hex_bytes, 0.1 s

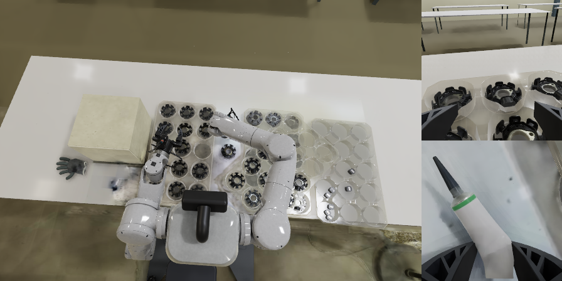R 116 1169 470, 28 94 18, 87 -17 -46, 31. L -178 1074 471, 23 28 93, 97 1 -24, 80. Camera 1201, 2 94 35, 100 -2 0

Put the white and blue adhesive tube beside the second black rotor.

7F480181B800800800E0A800800800800800800000
